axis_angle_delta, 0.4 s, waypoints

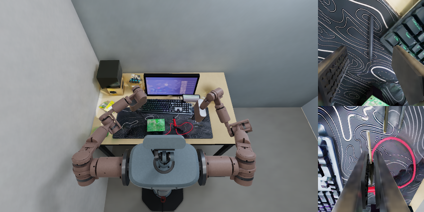R 445 -255 87, 0 18 -98, -100 1 0, 5. L 527 189 94, 7 5 -100, 65 -76 1, 50. Camera -154 14 1321, 50 1 -86, -1 -100 -1

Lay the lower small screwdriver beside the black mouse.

right position: -0.1 -5.8 -3.4; rotation: -0.37 -0.90 0.22 0.2; gripper: 0.0
left position: 0.0 0.0 0.0; rotation: -0.50 0.04 -0.86 0.1; gripper: 5.0
